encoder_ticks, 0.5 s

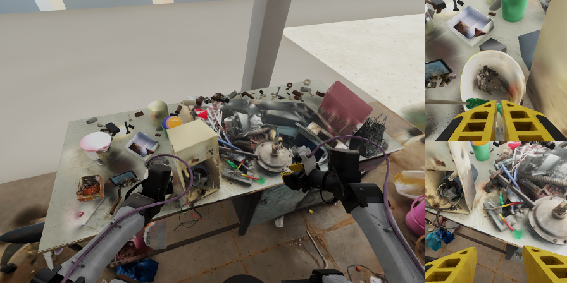R joints -1 66 66 -41 -32 -23, 319 -226 274, 64 52 -56, 62 -79 -3, 43. L joints -22 73 51 -19 -26 -20, 360 241 182, 79 15 -60, 17 -98 -3, 4. Camera -61 63 856, 67 -4 -74, -4 -100 2
2039,2798,2797,1581,1683,1786,43,1794,2884,2629,1827,1750,1825,4

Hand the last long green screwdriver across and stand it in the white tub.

2029,2823,2836,1543,1715,1810,44,1787,2897,2570,1883,1731,1821,0
